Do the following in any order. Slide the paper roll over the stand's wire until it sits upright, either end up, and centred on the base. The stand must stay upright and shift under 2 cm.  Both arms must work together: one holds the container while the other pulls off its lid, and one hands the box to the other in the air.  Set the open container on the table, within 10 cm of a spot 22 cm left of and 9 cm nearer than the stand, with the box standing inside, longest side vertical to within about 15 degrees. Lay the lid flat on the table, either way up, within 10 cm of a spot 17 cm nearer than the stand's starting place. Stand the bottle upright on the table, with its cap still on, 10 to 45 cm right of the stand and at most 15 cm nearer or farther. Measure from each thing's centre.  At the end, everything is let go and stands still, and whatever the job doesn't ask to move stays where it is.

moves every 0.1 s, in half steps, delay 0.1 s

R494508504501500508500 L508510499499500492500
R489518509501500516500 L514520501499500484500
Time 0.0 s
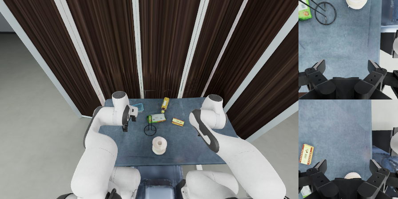C548 R589707361499600497492497400085e582621245 L463704369501600502496502400085e457622249

R475536516502498532500 L530544502498500468500
R465554524503498544500 L542566503497500456500
R456572527503496552473 L552586503497502448467
R452582527503496554473 L556596502497502446467
R461566522503496540476 L542576501497502460470
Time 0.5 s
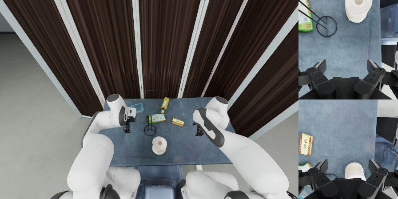C548 R585712363479598499493498400077e585619249 L469711369521598501497502400077e454621251

R461566520502498538460 L544576501498500462460
R455568521504498540460 L548576503497500460460
R459558517504498534460 L542564503500500464462
R456568509504498536460 L542574499498500462460
R450574503504496538464 L544580499497500460463
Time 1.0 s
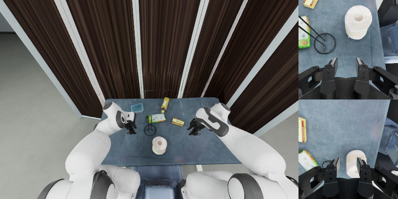C548 R578722366457590500494497400036e590617258 L477722369543590500497501400037e449618259

R454566501504498534473 L540570499498500466472
R451572491502498532482 L538574494498500468481
R449574483502498532491 L537574490498500470490
R444576477504498534500 L539574488500500468500
R442580474504498534500 L539580480498500468500
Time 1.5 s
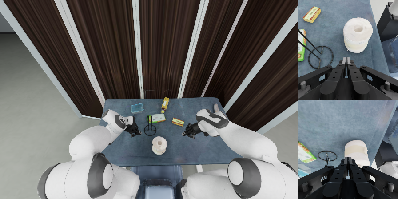C548 R568733365436577501496498400002e593615269 L486734368564577499497501400001e446616272

R442584472504498532500 L536584474498500468500
R446582471504498530499 L534582472498500470499
R461564478503498522499 L525564476497500476499
R465556480501498520499 L522556475497500480499
R469544484501498518499 L521546477499500480499
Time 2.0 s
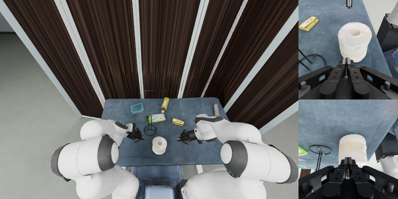C548 R559746360423563502497499400002e592614284 L493746363577563499498500400001e448614288

R469538486501498518499 L521540479499500482499
R473536488501498516499 L519536479499502484499
R477532491501498514499 L515532483499502486499
R482528495503500512499 L513526487499500488499
R484524499503500510499 L509524489499500488499
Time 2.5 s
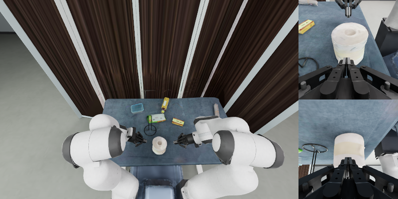C548 R554751356417556501497499400002e589615294 L496752359583556498497500400001e452615298

R486522499503500510499 L509522491499500488499
R486520499503498510499 L510520493499500490499
R486520499503498510499 L508520496499500490499
R488516501501500508499 L506516500499498492499
R492514502 L504512502
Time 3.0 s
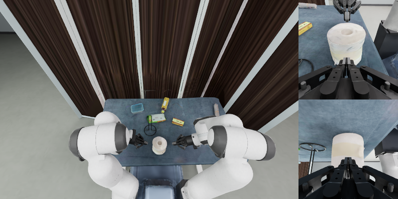C548 R552754355414551502498499400002e587616300 L498755357585552497497500400001e455616304

R494510504 L500510504
R494506504 L500506504
R494504504 L500504504
R494504504 L502504504
R496504502 L500504502
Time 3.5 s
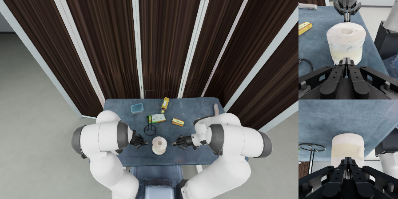C548 R551755355414550502497499400002e586617303 L498755357586551498498500400001e457616306

R498506502 L500504502
hold
hold
hold
hold
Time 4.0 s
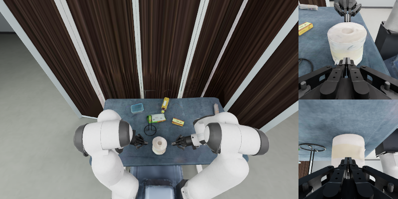C548 R551756356413550502498499400002e585618305 L498756357587550498498500400001e458617308

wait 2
R478504499 L524504497
R462508498 L540510496
R456512495 L548514493
R455514491 L549516489
R461514490 L541516487
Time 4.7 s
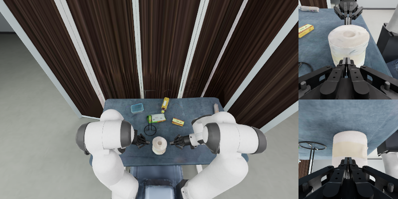C548 R546756357412548503497500400002e584618306 L503756358587549499499500400001e459617309

R469514492 L533514490
R479512491 L522512493
R484510493 L518510495
R486510493502498494499 L516510495500502506499
R484508493 L518510495500502506499
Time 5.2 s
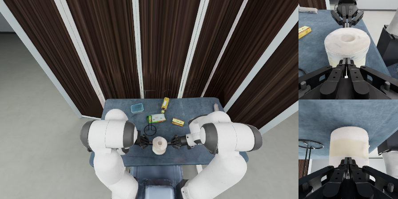C548 R541756357412548502498500400002e582618307 L509757357588548498498500400001e462618310

R481508491 L522508495500502506499
R475506492 L526508492500504506499
R475504490 L525506490500504504499
R475504490 L525506490500504504499
R477504489 L525504490500504504499
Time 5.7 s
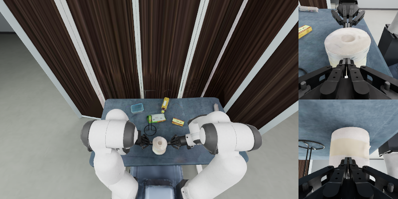C548 R540757357413549503497500400002e581618307 L509757358587548499499500400001e462618310

R477504487 L525504488498504504499
R477504487 L525504488498506504499
R477504487 L527504488498506504499
R477504487 L527504488498506504499
R477504487 L527504488498506504499
R477490487 L525490488498506504499
R477474489 L525476488498506504499
R474436494 L524438495498506504499
R472400498 L520402499498504502499
R464362506 L514364505
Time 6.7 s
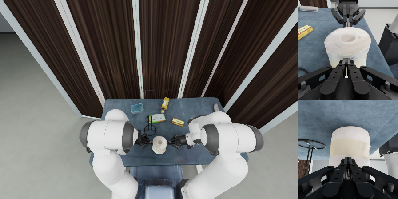C548 R540755358413550503497501400002e583617303 L509756359587550500499501400001e460617307

R461336510 L509338511
R457322511 L505324512
R460364499 L510364497
R462366498 L512368497
R464368498 L512370495
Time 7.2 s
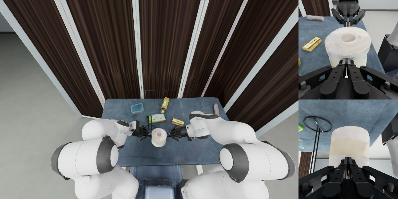C548 R538732365413549504496501400002e592614281 L506733366587549500500501400001e447614285

R462356502496496498499 L510358499496506504499
R459342511 L508342507496506502499
R459334513 L507334510496506502499
R457336515496494498499 L505338514496506502499
R455342519496494498499 L505344516496506502499
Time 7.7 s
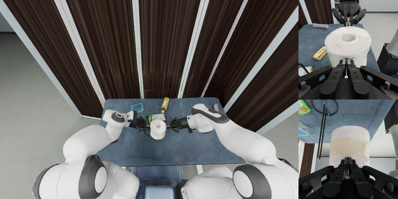C548 R535711370413549505496502400002e596615267 L503712371587549501500501400001e441617270

R450378531496494496499 L498380530496506504499
R445414544496494494499 L493414543494506504499
R445448546494494494499 L493446545494506506499
R438476558494494494499 L487474555492506506499
R436492566494494494499 L484490563492506506499
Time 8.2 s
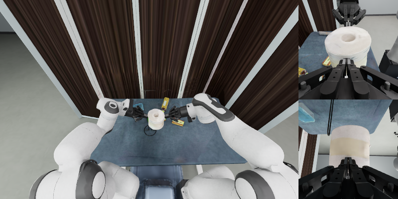C548 R530687379412548505496503400002e596616265 L499689381588547502500503400001e440618267

R434500568494496496499 L484498565492506506499
R445500552494498496499 L493500549494508506499
R449500545494498498499 L499500542496508506499
R454494539 L502498536496508504499
R456490535 L504494532498508502499
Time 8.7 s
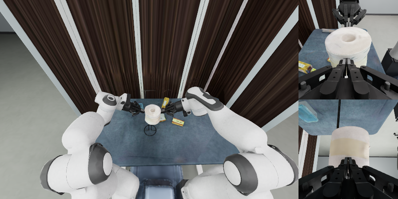C548 R525688389413550503497501400002e592614276 L493689391587549501501501400001e444615278

R458488531 L506492528498506502499
R459488525 L509492521498506502499
R461486520 L511492517
R463486518 L513492515
R465486516 L515490515
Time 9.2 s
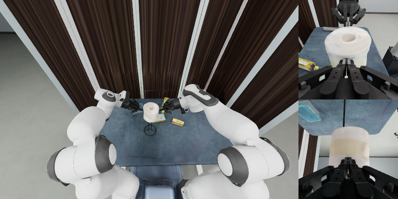C548 R522689395413550503497501400002e589614283 L490690397586550500500500400001e446614285

R465486516 L515490515
R467484512 L517490511
R470484508 L518490507
R472484504 L522490501
R474484500 L524488498
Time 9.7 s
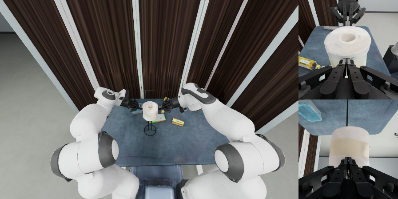C548 R520689398414550502498501400002e587614286 L489690399586551499499500400001e447614288

R474484498 L524488497
R474484498 L524486497
R474484498 L524486497
R474484498 L524486497
R474484498 L524488497
R476492502 L526492500
R476498505 L526496506
R479514509 L529510510
R479528513 L529524512
R481544511 L531540508
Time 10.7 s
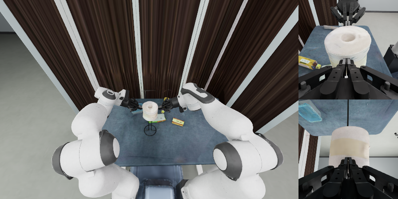C548 R520690399414550502497500400002e587614287 L488691400586551499499500400001e448614290

R480554507 L530552506
R480568503 L530568502
R480580499 L530580498
R480572497 L530572496
R482576497 L532578496
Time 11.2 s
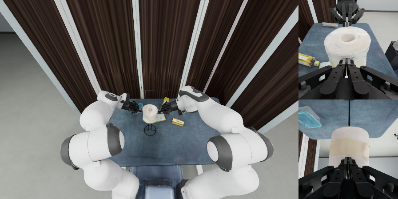C548 R520703400413550501498499400002e583615295 L488704402586551497498499400001e451615298

R482578497 L532580496
R482568497 L532570496
R480574497 L530576494
R480578497 L530582494
R480570497 L530574494
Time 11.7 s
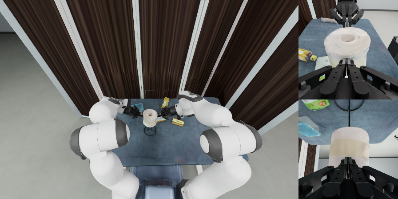C548 R520718400413550501498499400002e579617303 L489718402586551497498499400001e455617307

R480576495 L530580494
R478580495 L528584494
R478570497 L528574496
R478576497 L528580496
R478578497 L528584496
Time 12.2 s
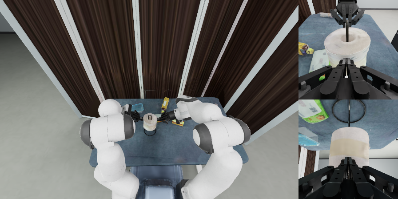C548 R521734400413550502498499400002e575621312 L489734401586550498498499400001e460620317

R478570499 L528576498
R476564502 L528570498
R476554503 L526560500
R476544505 L526550502
R476534505 L526540504
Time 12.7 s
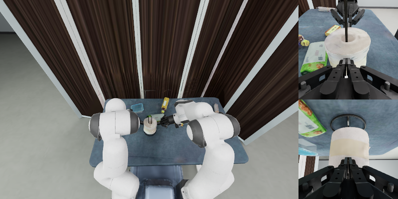C548 R521747399414550502497499400002e572625320 L489747400586551498498499400001e464625327

R476526505 L526532504
R476518505 L526524504
R476514505 L526520504
R476512505 L526518504
R476510505 L526516504
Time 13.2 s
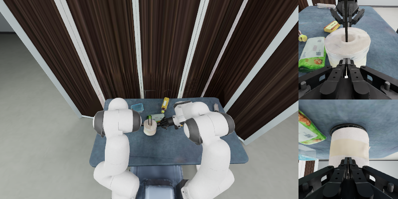C548 R521753399414551502498499400002e570628324 L489753400586551498498499400001e466628331

R476510505 L526516504
R476506505 L526512504
R476502503 L526508502
R476502502 L528508500
R476502500 L528506498
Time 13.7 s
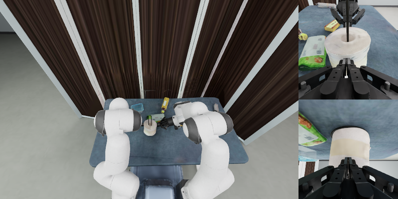C548 R521755400414550502497500400002e570629325 L489755401586551499498500400001e466630333

R478502499 L528506498
R478502499 L528506498
R478502499 L528506498
R478502499 L528506498
R478502499 L528506498
R492500499 L516504499
R504498498 L502502498
R532494492494500502499 L476500502
R555490487488504505499 L448498505
R555490475480508505499 L427504523500502498499
R546490465470512508499 L414510537
R529492456466512508499 L413516546498502498499
R515490451462512508499 L417522553496502498499
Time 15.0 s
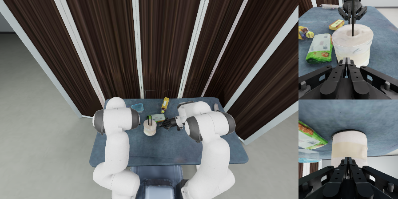C548 R527755398412547503492492401002e572629326 L480755405587549501501501400001e463632336

R509488449462514506499 L422528559496500498499
R509486451462514506499 L424530561496500498499
R505482452462516508499 L428532567496496494499
R503476452463516510499 L432532572496492492499
R499474454463518510499 L437530580497488488499
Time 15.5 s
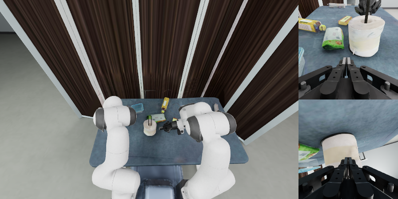C548 R527756391410543501486471405002e573629326 L466759415588548504503502400001e458641346

R493472454463520510514 L443530588497484486540
R487470455463520510506 L448530591495482484540
R483470455465520510500 L450530595495480484540
R479468455465520510526 L456530599495482484540
R477468455463520510531 L462530601495484486540
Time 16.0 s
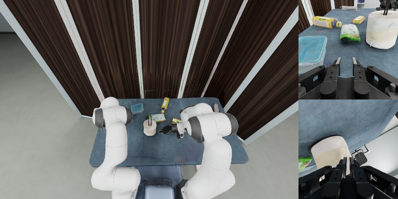C548 R525755385407538501479451416009e574628324 L456764429590542514513503401025e450653354

R475468453462520508527 L466530602493486486540
R471468456462520508519 L475532606493490490540
R467470458462520508510 L481532607494494492539
R463470458462520508500 L485534609496496492530
R449470459459522511500 L487522583496496494521
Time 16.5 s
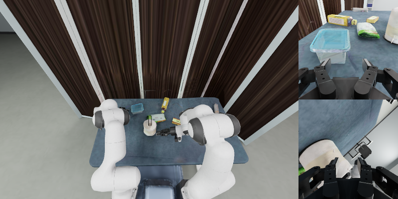C548 R520753379406533503474434429038e574626322 L452770444591538519520502402063e445665359

R435468460455524511500 L487514555496496494513
R420468465453524511500 L486502533496496496500
R410470472451522511500 L485494523496496496500
R429474478460518506500 L487486519496496496500
R429478486462516504500 L489486517496496496500
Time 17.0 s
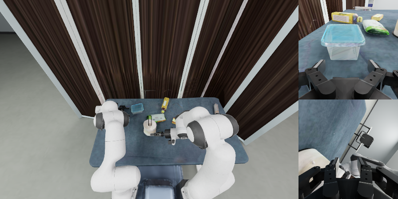C548 R505750374404526509473415455038e570625319 L452775452591537519520502402085e442674362

R427480493462518504500 L491488513496496496500
R430480496464516504500 L492494506
R422480499462516504500
R420480501462516504500 L502504496
R424482503464516504500 L504504496
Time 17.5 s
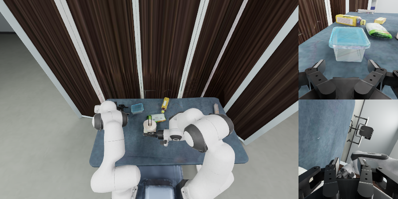C548 R491747373403522513475406476038e566625317 L450773455591535521522500403085e440674362

R446488501474510502500 L504502496
R454492503476510500500 L502500496
R462494504478510499500
R464496506480508499500
R466496502482506499500
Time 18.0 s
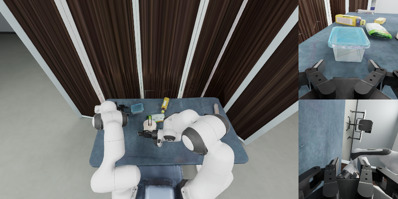C548 R480745374404521517477403491038e563625315 L450773454591535521522500402085e440675362

R470498502484506499500
R474500502484506499500
R478500501486506499500
R478500501486504499500
R478500501486504499500
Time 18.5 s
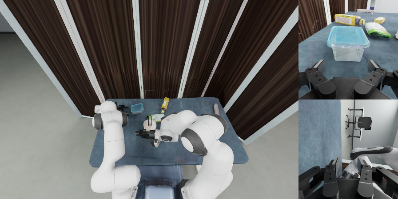C548 R475744374404521518479402498038e562625315 L450773454591535520521499402085e440675362

R482500503488504499500
R488502503490502499500
R492502501492502497500
R496502500494502496500
R496502500494502496500
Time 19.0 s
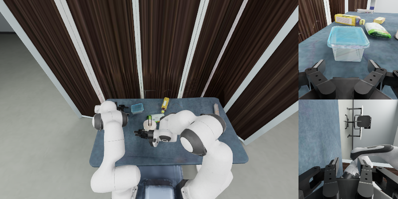C548 R473744374404521519479402502038e561625315 L450773454591535520521500402085e440675362

R496500500494500496500
hold
hold
hold
R504498498
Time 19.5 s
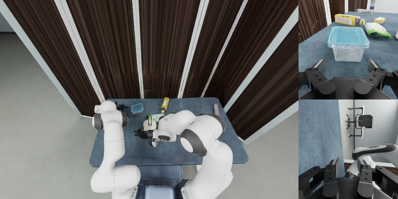C548 R472744374404522519478403505038e560625315 L450773454591536520521500402085e440674362

R506498498
R506496498
R506496498
R504496498
R504496496
R502496496
R502498494
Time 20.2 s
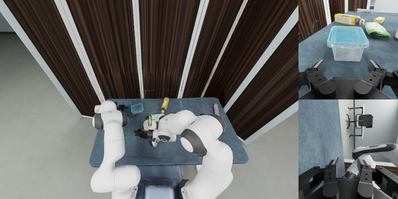C548 R472744375404523519478403505038e561625315 L450773454591536520521499402085e441674362

R502498496
R502500496
hold
hold
hold
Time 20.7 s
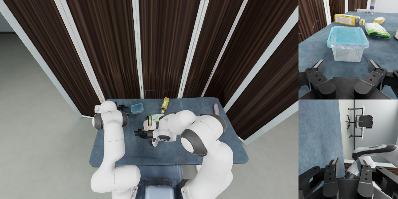C548 R472744374404523518478403505038e561625315 L450773454591536520521499402085e441674362

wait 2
L508506503
L518510503
L534518506500498500500
L547522511
L539520512
L541512517502494500500
L535506520504492498500
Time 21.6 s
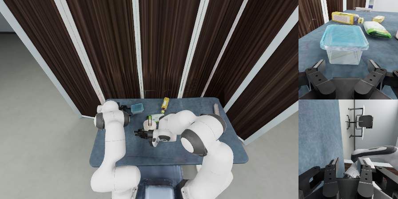C548 R472744374404523518478403505038e561625315 L456775453591537518520498402085e443674362

L533502522504492498500
L525498518504492498500
L521498517504494498500
L519496517504494498500
L519496519504494496500
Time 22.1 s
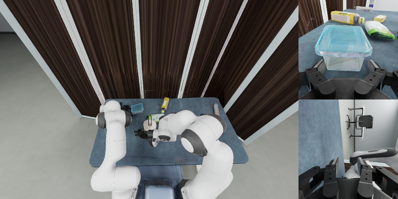C548 R472744374404523518478403505038e561625315 L461776454591537518520498402085e446674363

L521498519504492496500
L523498519504492496500
L521500519504492498500
L515498517504494498500
L509498515504494498500
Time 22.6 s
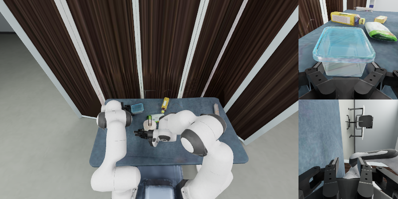C548 R472744374404523518478403505038e561625315 L464776455591537518520498402085e447673363

L505496514504494498500
L503498514504494498500
L503498514502494498460
L503498514502494498460
L503498512502494496460
